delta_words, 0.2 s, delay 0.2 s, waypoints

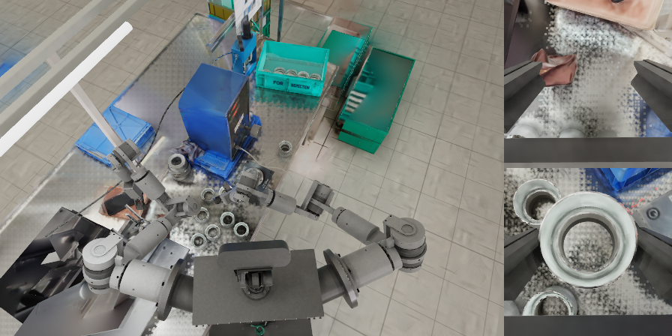R -151 1292 542, -26 87 42, 85 0 53, 70. L -509 1252 499, 1 100 -2, -5 2 100, 74. Camera 1390, -2 89 46, 100 2 0

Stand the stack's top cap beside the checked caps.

R left 14 down 59 near 14 cw 4 close 6 L right 0
